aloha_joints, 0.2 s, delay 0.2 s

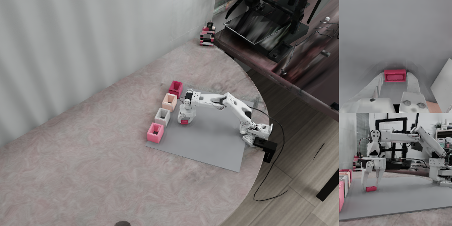R joints -7 50 -48 87 15, 279 33 19, 2 -3 -100, 94 33 1, 30. Camera 63 832 1040, 22 -61 -76, -94 -33 0
[-0.126, 0.877, -0.844, 1.524, 0.257, 0.26]

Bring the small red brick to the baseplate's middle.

[-0.118, 0.617, -0.412, 1.257, 0.360, 0.16]
